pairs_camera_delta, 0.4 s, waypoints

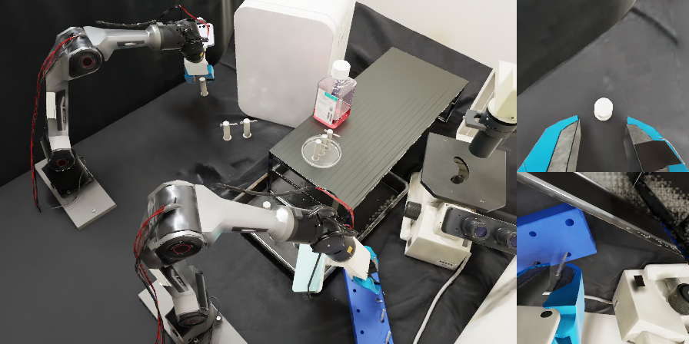R 257 237 886, 51 44 74, 23 -90 38, 15. L -185 -300 1283, -3 10 99, 100 -5 3, 39. Camera 904, 0 -62 -79

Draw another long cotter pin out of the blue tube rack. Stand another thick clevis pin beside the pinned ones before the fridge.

R: position x=+9 y=+8 z=+11 rotation rx=-0.5 ry=+0.4 rz=-0.2 grip=-1 | L: position x=+1 y=+4 z=+29 rotation rx=+0.1 ry=+0.7 rz=+0.3 grip=+1
